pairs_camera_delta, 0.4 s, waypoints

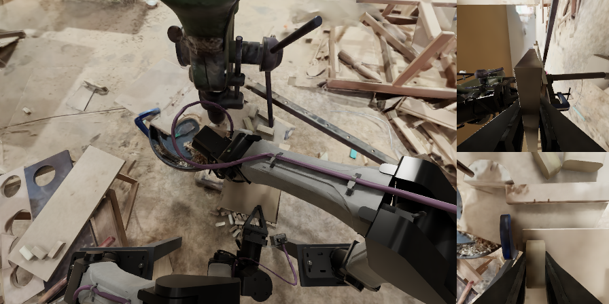R 21 32 584, 5 3 100, 97 23 -6, 23. L 88 175 560, 24 -89 38, -3 39 92, 18. Camera 612, 1 -35 -94

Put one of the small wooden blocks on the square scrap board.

R: position x=+4 y=+1 z=+0 rotation rx=+0.3 ry=+1.3 rz=-0.5 grip=-23 | L: position x=+0 y=+0 z=+0 grip=-18
